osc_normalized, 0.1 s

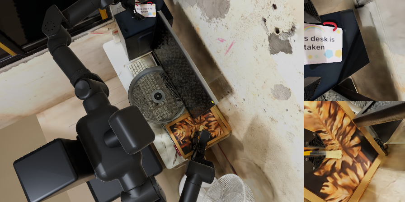R 410 -142 104, 43 41 -80, 69 -73 0, 15. L 422 588 354, 58 -26 -77, -41 -91 0, 102. Camera 107 -108 1475, 10 20 -98, 89 -46 0

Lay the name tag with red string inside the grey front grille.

[0.003, -0.001, 0.000, 0.000, 0.000, 0.000, 1.00, 0.000, 0.000, 0.000, 0.000, 0.000, 0.000, -0.88]
